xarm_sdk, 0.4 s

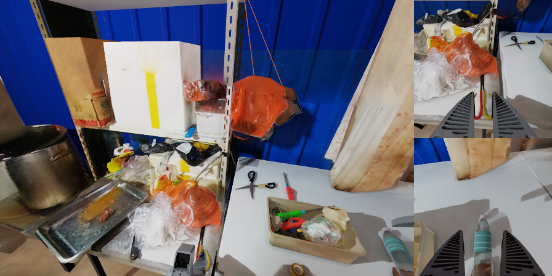R 399 -693 141, 48 -25 -84, -48 -88 -1, 85. L 378 47 70, 80 -14 -58, -17 -99 1, 37. Base. Camera 44 22 662, 90 -3 -44, -2 -100 1
right.set_servo_cartesian([398.9, -692.5, 141.1, -179.3, -32.8, -29.1])
right.set_gripper_position(604)
left.set_servo_cartesian([377.6, 47.0, 69.8, 179.5, -54.7, -9.5])
left.set_gripper_position(264)
base.move(0.0, 0.0, 0.0)

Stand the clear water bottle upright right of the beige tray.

right.set_servo_cartesian([402.5, -685.3, 86.9, -178.9, -24.9, -28.5])
right.set_gripper_position(607)
left.set_gripper_position(269)
